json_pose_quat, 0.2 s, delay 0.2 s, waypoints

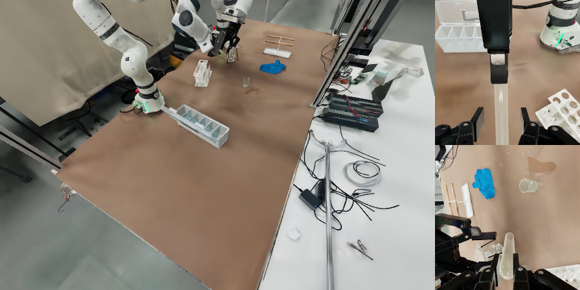R 318 -136 295, 11 70 -71, -12 -70 -71, 20. L 324 -78 278, -12 -70 -71, -99 17 0, 50. Camera 859 -1113 845, -30 49 -82, 88 48 -3
{"right": {"position": [0.318, -0.136, 0.295], "rotation": [0.382, -0.921, 0.078, -0.028], "gripper": 0.020}, "left": {"position": [0.324, -0.078, 0.278], "rotation": [0.292, 0.596, -0.707, 0.246], "gripper": 0.050}}

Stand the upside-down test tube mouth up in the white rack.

{"right": {"position": [0.318, -0.136, 0.296], "rotation": [0.379, -0.922, 0.073, -0.028], "gripper": 0.000}, "left": {"position": [0.322, -0.098, 0.259], "rotation": [0.289, 0.599, -0.705, 0.246]}}
